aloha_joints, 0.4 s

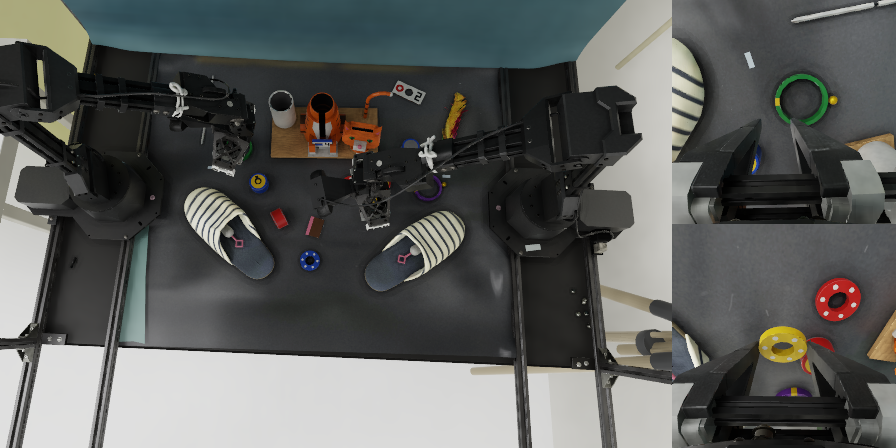R joints 1 13 20 -2 59 -12, 2 -94 52, 3 -3 -100, 97 24 2, 43. L joints 16 3 32 8 67 -156, 99 207 69, 5 25 -97, 98 -21 0, 26. Camera -269 -23 943, 23 0 -97, 4 -100 1
[0.279, 0.056, 0.566, 0.132, 1.175, -2.718, 0.40, 0.020, 0.233, 0.341, -0.042, 1.026, -0.201, 0.66]

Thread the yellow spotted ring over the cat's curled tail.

[0.279, 0.056, 0.566, 0.132, 1.175, -2.718, 0.40, -0.203, -0.093, 0.713, 0.122, 0.643, -0.477, 0.47]
